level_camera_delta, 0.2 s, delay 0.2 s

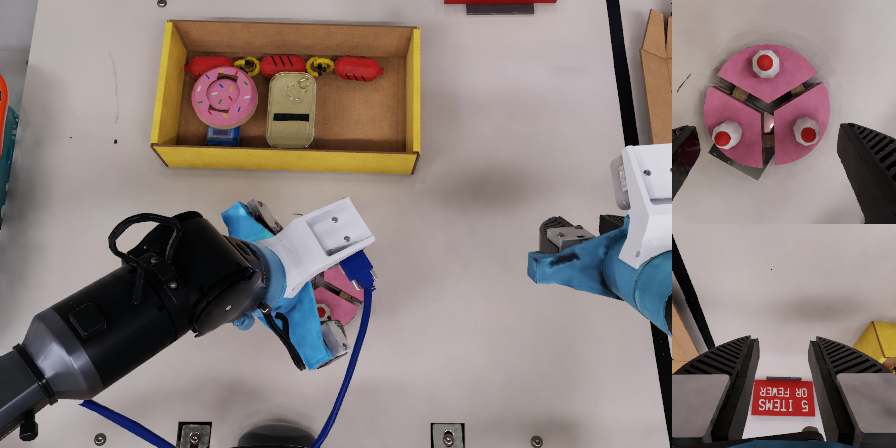R 238 554 149, -3 85 52, -100 1 -7, 38. L -37 612 104, 24 96 13, 50 -1 -87, 95. Camera 834, -1 96 27, 100 1 0

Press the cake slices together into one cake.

R499492503503500501501 L500502504502500500501
